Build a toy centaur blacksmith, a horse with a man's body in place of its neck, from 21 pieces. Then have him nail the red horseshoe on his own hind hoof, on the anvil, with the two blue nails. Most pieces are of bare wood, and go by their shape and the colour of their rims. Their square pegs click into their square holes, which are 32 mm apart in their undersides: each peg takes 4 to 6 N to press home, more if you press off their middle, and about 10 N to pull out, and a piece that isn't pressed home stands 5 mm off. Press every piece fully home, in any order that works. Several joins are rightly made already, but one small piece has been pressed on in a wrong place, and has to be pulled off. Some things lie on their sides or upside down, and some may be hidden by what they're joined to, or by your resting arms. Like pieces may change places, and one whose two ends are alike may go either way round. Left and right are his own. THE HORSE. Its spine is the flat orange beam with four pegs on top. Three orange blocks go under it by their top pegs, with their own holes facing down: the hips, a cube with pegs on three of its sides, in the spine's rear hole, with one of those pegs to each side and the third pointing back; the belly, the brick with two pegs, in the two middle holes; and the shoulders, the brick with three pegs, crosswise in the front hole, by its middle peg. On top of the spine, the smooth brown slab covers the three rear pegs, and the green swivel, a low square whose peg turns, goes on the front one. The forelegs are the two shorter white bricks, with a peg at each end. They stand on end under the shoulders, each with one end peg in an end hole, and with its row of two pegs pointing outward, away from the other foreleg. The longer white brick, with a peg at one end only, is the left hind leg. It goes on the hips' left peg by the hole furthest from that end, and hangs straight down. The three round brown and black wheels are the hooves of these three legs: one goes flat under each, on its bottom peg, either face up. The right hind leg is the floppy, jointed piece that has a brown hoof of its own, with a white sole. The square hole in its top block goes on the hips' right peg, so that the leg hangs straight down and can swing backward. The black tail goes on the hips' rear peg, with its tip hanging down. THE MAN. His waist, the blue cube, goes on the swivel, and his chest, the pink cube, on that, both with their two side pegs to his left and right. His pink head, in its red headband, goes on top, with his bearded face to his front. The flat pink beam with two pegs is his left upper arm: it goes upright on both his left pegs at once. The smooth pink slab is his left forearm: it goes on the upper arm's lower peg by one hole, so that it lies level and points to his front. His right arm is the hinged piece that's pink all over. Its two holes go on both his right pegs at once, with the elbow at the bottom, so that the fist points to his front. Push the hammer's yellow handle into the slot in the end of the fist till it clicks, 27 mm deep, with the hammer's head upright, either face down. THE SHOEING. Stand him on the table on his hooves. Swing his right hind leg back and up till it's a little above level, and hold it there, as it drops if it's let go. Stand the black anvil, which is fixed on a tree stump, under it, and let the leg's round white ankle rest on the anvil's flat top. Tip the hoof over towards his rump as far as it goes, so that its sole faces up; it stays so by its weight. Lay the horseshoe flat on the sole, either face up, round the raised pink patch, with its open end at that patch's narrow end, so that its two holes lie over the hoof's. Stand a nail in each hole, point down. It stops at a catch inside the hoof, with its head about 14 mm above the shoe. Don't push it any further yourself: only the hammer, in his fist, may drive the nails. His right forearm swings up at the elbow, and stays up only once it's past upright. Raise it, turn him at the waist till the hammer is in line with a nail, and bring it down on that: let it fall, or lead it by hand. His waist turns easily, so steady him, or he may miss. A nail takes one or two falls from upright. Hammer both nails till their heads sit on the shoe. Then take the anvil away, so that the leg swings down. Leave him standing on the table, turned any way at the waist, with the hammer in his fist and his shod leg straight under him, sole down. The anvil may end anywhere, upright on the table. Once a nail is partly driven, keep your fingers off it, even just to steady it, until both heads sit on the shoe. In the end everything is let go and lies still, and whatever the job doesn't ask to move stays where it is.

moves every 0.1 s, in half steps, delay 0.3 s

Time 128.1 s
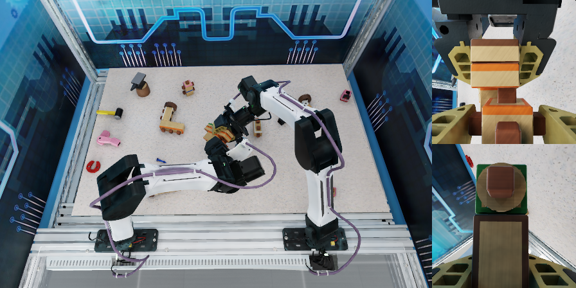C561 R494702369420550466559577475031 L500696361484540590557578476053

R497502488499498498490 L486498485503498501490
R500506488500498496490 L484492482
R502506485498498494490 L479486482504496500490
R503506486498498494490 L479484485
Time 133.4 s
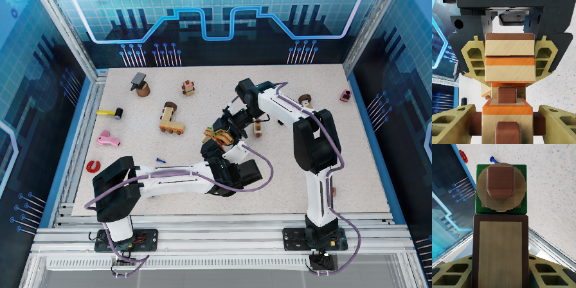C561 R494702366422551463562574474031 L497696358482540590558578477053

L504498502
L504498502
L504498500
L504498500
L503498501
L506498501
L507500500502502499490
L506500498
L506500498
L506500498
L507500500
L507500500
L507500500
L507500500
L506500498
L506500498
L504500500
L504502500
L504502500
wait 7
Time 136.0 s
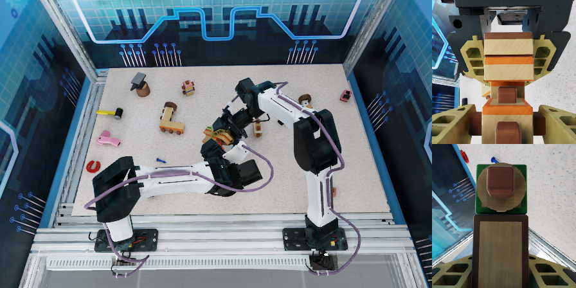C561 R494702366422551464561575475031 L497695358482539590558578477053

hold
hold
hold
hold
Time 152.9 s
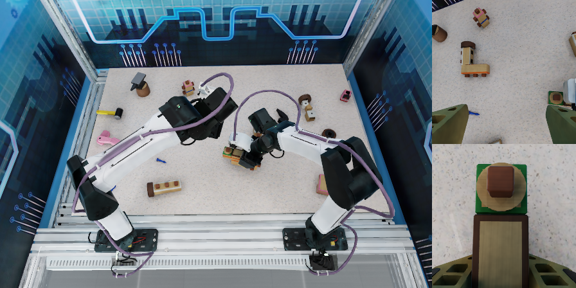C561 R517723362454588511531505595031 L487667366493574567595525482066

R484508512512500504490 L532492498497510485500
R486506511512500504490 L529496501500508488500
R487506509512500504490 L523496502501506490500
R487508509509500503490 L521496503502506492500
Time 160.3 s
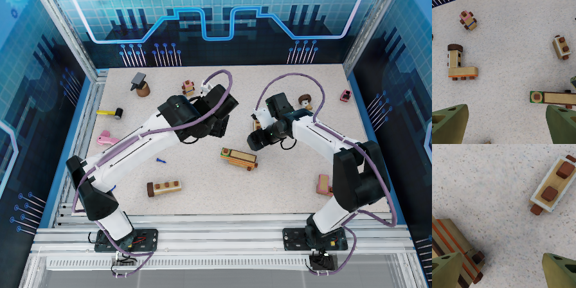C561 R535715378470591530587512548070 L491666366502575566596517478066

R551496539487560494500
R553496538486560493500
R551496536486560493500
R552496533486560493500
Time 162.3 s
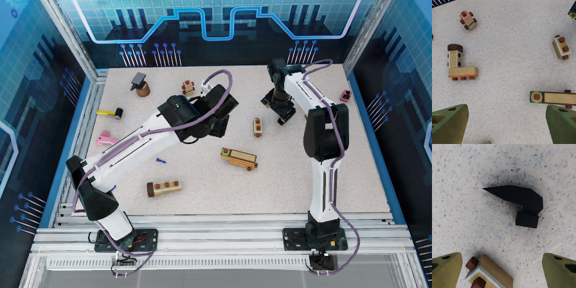C561 R556720407507598516566508425070 L491666366502575566596517478066

R537526483489508490500
R537532483489506490500
R535534487489506490500
R534532490492506491500
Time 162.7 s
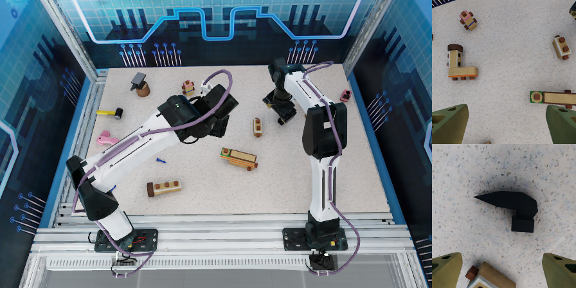C561 R558721407508599513560506421070 L491666366502575566596517478066

R532530494494506490500
R533524493495506492500
R532518494495504492500
R532514491495504492500
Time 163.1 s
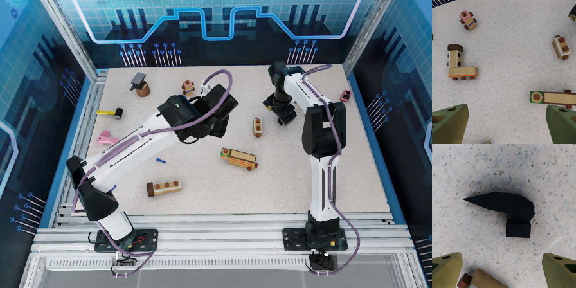C561 R558724406508599511560504420070 L491666366502575566596517478066

R530512491495504492500
R530512491494504490500
R530510491494504490500
R530508491494504490500
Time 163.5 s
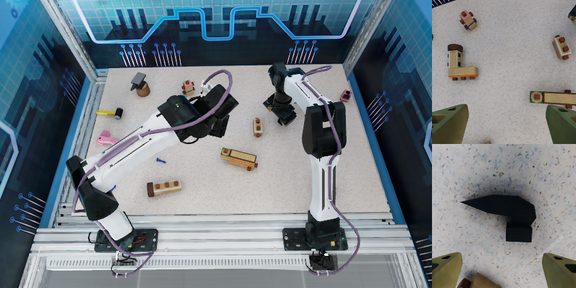C561 R559726406508599511559504420070 L491666366502575566596517478066

R530508491494504490500
R530508491495504492500
R530508491495504492500
R530508491495504492500
R530508491492504491500
R528508489492504491500
R526508488493504493500
R521504489493502493500
R521504489493502493500
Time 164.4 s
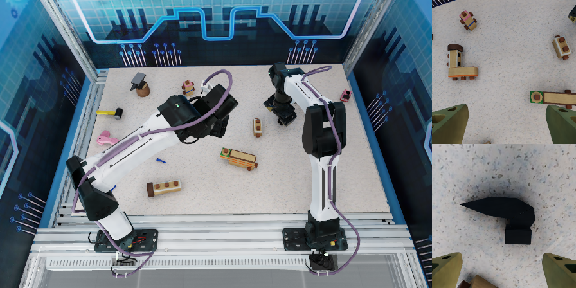C561 R559726407509599511559504419070 L491666366502575566596517478066

R521504489493502493500
R521504489494502494500
R521504489494502494500
R521504489494502494500
R520504490494502494500
R519504488494502494500
R517504489494502494500
R514504489494500494500
R514504489494500494500
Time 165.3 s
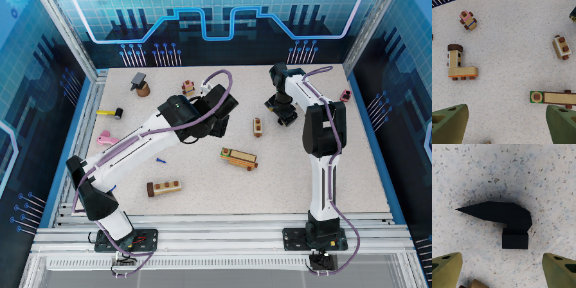C561 R560727407510599511558503419070 L491666366502575566596517478066

R513504487494500494500
R514514489494502494500
R516524488494504494500
R515522490495502496500
R516524495495504496500
R516524499
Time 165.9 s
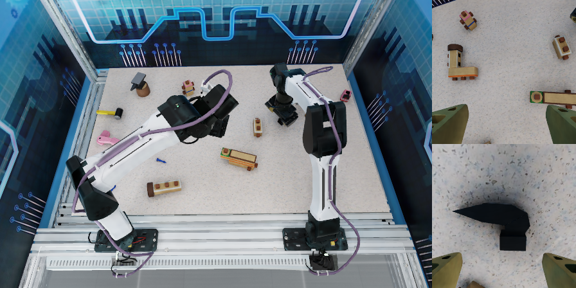C561 R561727406510599510558502419070 L491666366502575566596517478067

R513526499
R513526499
R512524500
R513524501
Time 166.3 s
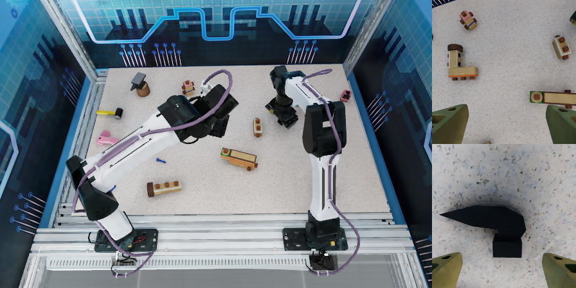C561 R562730405511599509558501418070 L491666366502575566596517478067

R514522500
R513518499
R512512497
R511508498
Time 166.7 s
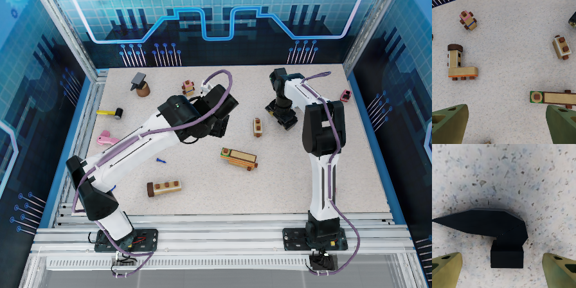C561 R562733405511599509558501418070 L491666366502575566596517478067

R511508498
R511508498
R511508498
R511508498
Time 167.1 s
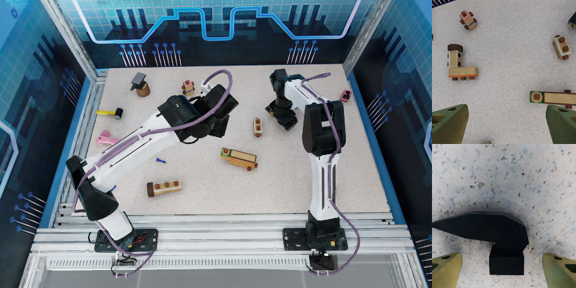C561 R562734405511599509557501418070 L491666366502575566596517478067

R511506498
R511506498
R511506498
R511506498
R511506498
R511506498
R511506498
R508502497
R505500497
R503500498
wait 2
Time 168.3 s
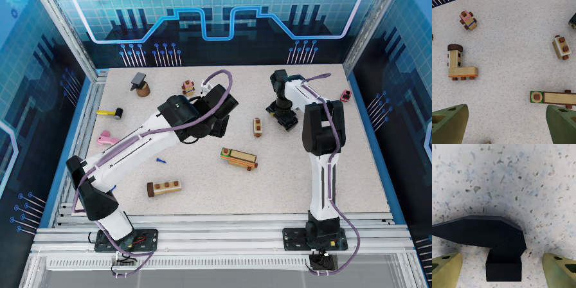C561 R563734405512599508557500418070 L491666366502575566596517478067

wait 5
R501500497500500500460
R501500497500500500460
R501500497500500500461
R501500497500500500481
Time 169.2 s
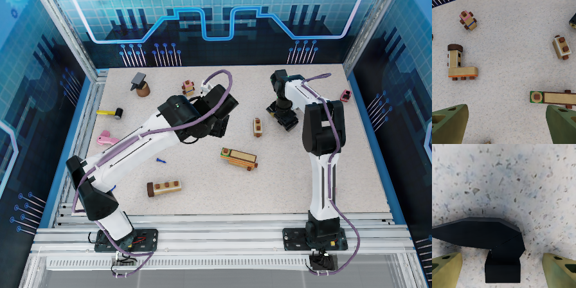C561 R563734405512599508557500418060 L491666366502575566596517478067

R501500497500500500489
R501500497500500500489
R501500497500500500489
hold
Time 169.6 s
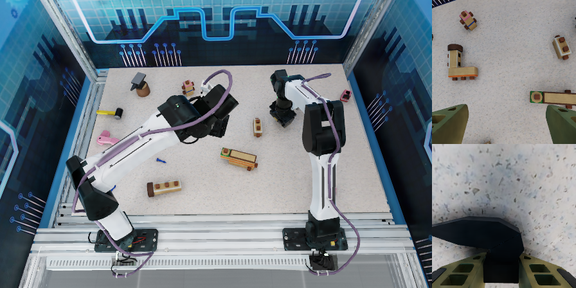C561 R563734405512599508557500418024 L491666366502575566596517478067

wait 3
R501472497 L506492484496502498491
R501442497 L512482466492504495491
R494414499507492500490 L516484459487506491495
R491388504514486500490 L522486453484506489500
R480392510528474499490 L515512476487504494500
R474400515537464498490 L509530499489502498500
R465422515541456497490 L504530507493500500500
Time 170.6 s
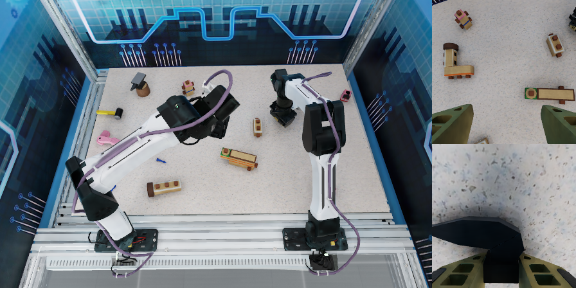C561 R564732404513599507557498418024 L493664363506576564596514475058

R455438526546452497490 L508524505
R450444537550448496490 L507510507
R451436546554448499490 L505506508
R450428551557448499490 L504506507
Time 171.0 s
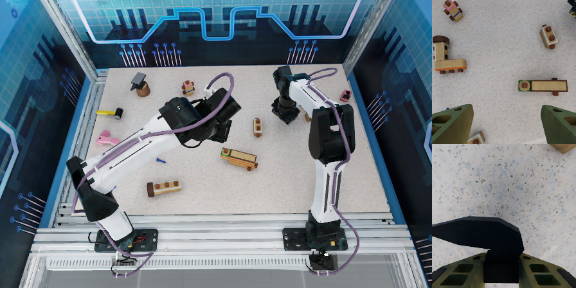C561 R563724402512598517566505425024 L495667361508579560595512473058

R449422554559450500490 L503506508
R445422554560448502490 L502506506
R441420552560448502490 L503506505
R438418552560446502490 L503506505
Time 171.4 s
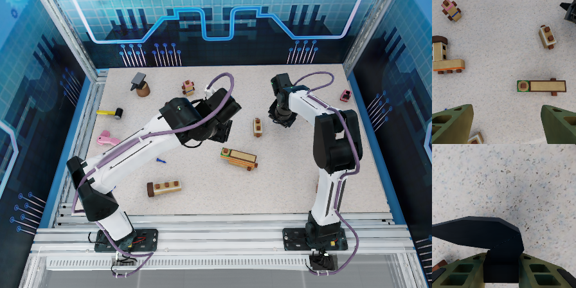C561 R560724403509594533580513442025 L495667361508579560595511472058

R434414552562444503490 L503506505
R431412549563444505490 L503506505
R430408550563444505490 L503506505
R429404548563442505490 L503506505
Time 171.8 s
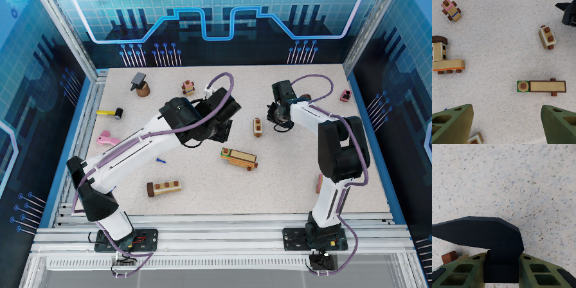C561 R557723405503587550590519461025 L495667361508579560596511473058

R426400547565442506490 L503506505
R427398545565442506490 L502506503
R429396541565442506490 L502506503
R430392543567442505490 L504506502
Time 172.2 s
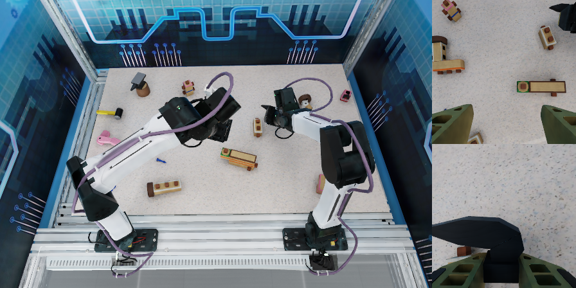C561 R552722407492578562596522484025 L495667361509579560596510473058

R432390539567442505490 L503506501
R434388538570442505490 L503506501
R439390534570442505490 L503506501
R441394531569444503490 L503506501
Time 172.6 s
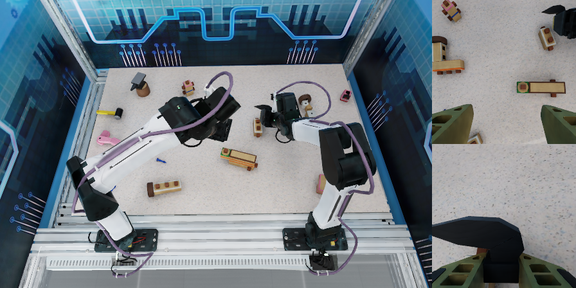C561 R546720409478567571597523509025 L495667361509579560596510473058

R441400526566444503490 L503506501
R440408517567444500490 L503506501
R441418507564446497490 L501504502
R443420496567450493490
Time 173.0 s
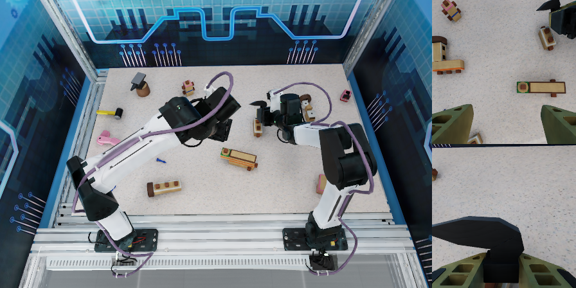C561 R540714412461552576592519534025 L495667361509579560596510473058

R443416489568454492490
R443410482572456490490
R442408476573458489490
R441408474574460486490
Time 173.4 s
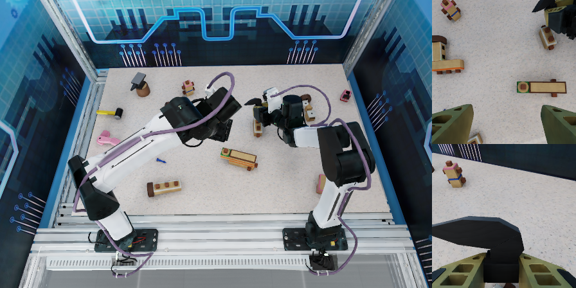C561 R535709412448538576584509553025 L496668362508580560596511473058

R437406469574460486490
R433404467577460486490
R435404461577460486490
R436406460577460486490
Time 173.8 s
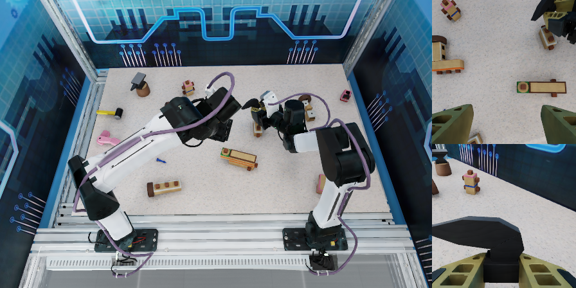C561 R531704409440526576576490564025 L496668362508580560596511473058

R437410457574460486490
R438412454574460486490
R438418452573460484490
R439422449573460484490
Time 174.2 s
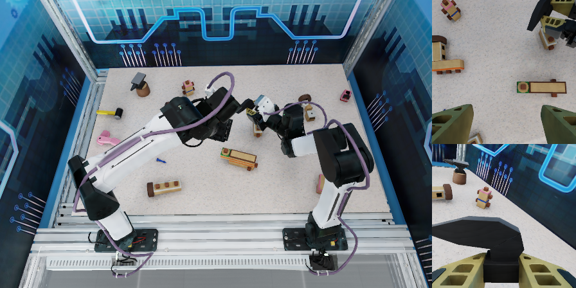C561 R525697405432513572566469568025 L496668362508580560596511473058

R442424447571462485490
R443428444571462485490
R443430444571462485490
R444430443571462485490
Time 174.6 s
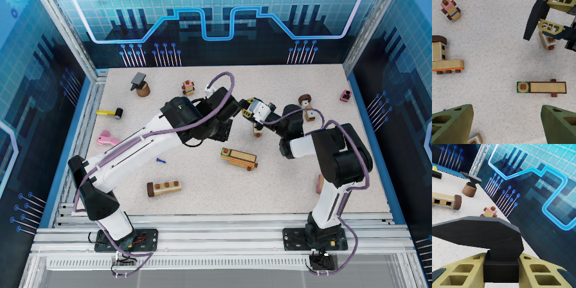C561 R519690400423502564553447566025 L496668362508580560596511473058

R444430443571462485490
R444428443571462485490
R446424445574462486490
R445416447575462487490
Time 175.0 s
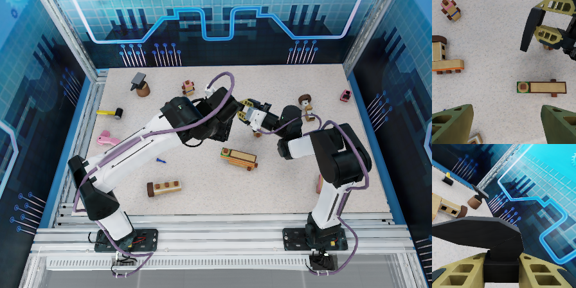C561 R513686395415496553540429558025 L496668362508580560596511473058

R447410446578464488490
R447410444576464489490
R449412442575464487490
R452410443573464489490
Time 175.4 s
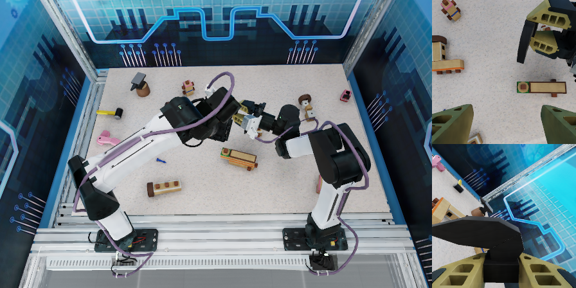C561 R507683389409493540526415545025 L496668362508580560596511473058

R457412444569464489490
R465424449557470492490
R467432452550472492490
R469438456546474494490
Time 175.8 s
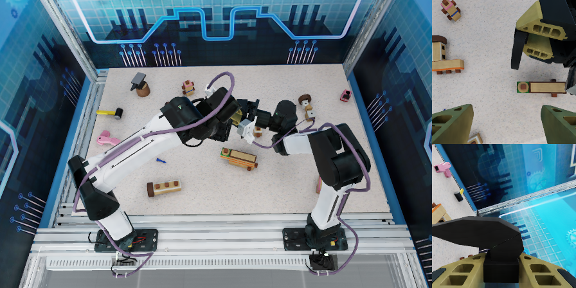C561 R501678383404492526515404525025 L496668362508580560596511473058

R471436459543476496490
R475436461539478498490
R477434460538478500490
R477432460538478500490
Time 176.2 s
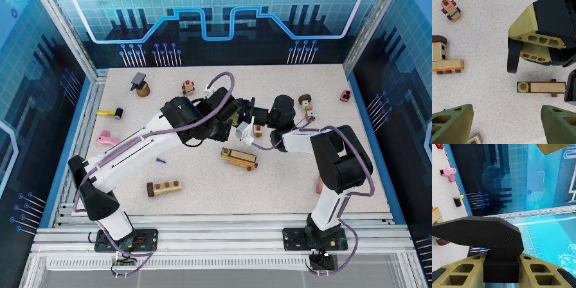C561 R498675380402494517508401511025 L496668362508580560596511473058

R477432460539478498490
R479434464536480501490
R484438468530482502490
R486444471524484504490
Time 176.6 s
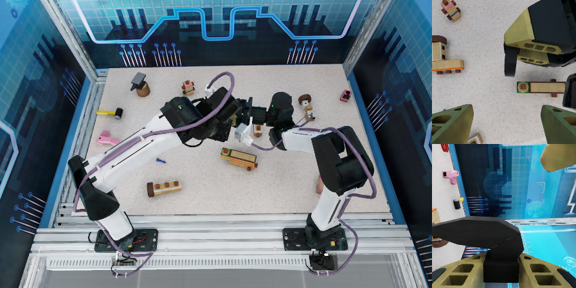C561 R496674378401496512504400503025 L496668362508580560596511473058

R487444473522486505490
R487440473522486505490
R487440473522486505490
R487438473522486505490
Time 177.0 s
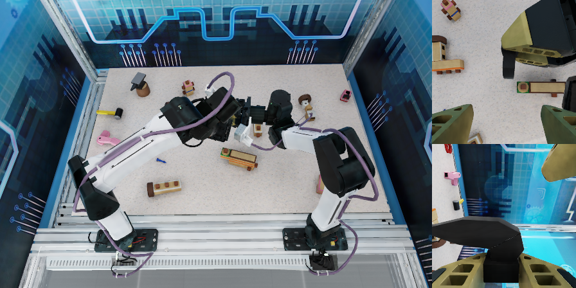C561 R496674377400498510502400498025 L496668362508580560596511473058

R487438473523486507490
R487436473523486507490
R487436473523486507490
R487436473523486507490
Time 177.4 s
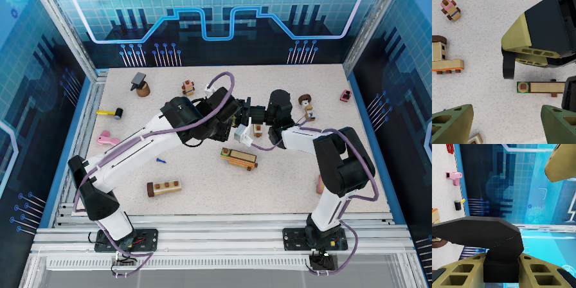C561 R496674377400498510501400499025 L496668362508580560596511473058

R487436473521486508490
R487436473521486508490
R487436473521486508490
R487436473521486508490
R487436473521486508490
R487436473521486508490
R489444476520488506490
R496464483515492505490
R498486494508496502490
hold
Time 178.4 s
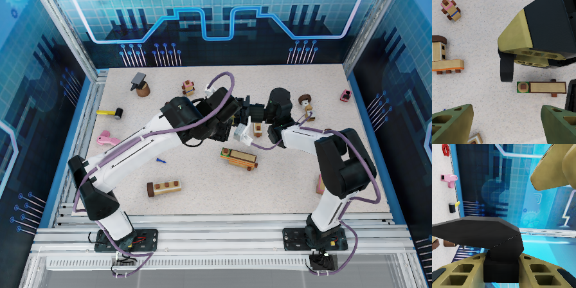C561 R494669374400496506503400494025 L496668362508580560596511473058

hold
hold
hold
L503510508
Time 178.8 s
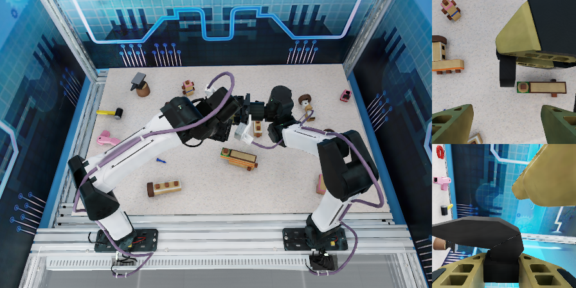C561 R494666373400495503505401491025 L496668362508580560596511473058

L504518517
L505528523498502501500
L507532526
L508524516
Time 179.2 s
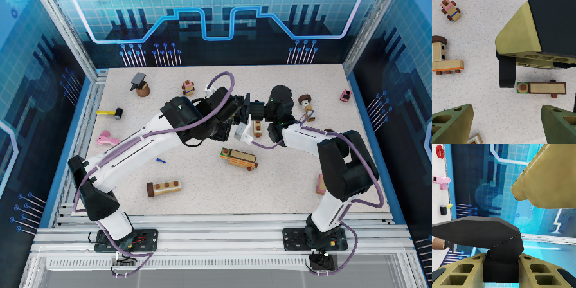C561 R494666373400495503505401489025 L496668362508579560596510473058

L509520513
L509518511
L507518515
L506514510
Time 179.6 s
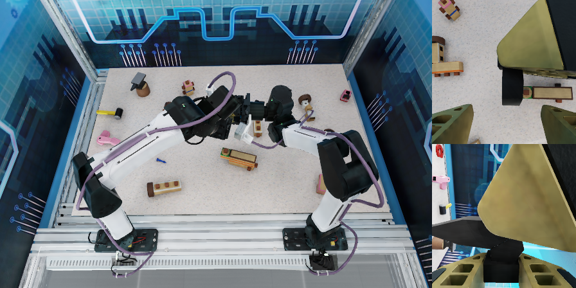C561 R494666373400495503505401489025 L496672366507580559596511473058

R500504500 L506514510
R500504500 L505516508
R500504500 L505518511
R500504500 L505520511
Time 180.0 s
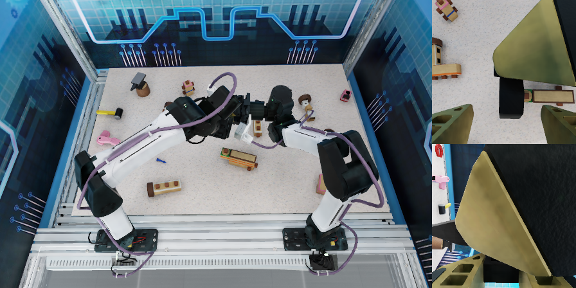C561 R494666373400495503505401488025 L496674368508580559596511473058

R500504500 L505516508
R500504500 L503510505
R500504500 L504506502
R500504500 L503504501
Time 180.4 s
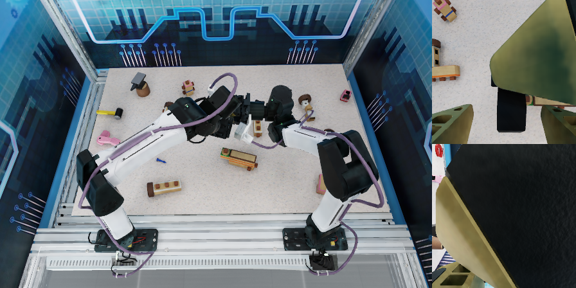C561 R494666373400495503505401488025 L497676369508580559596511473058

R500504500 L502504499
R500504500 L502506499
R500504500 L500506500
R500504500 L502506499
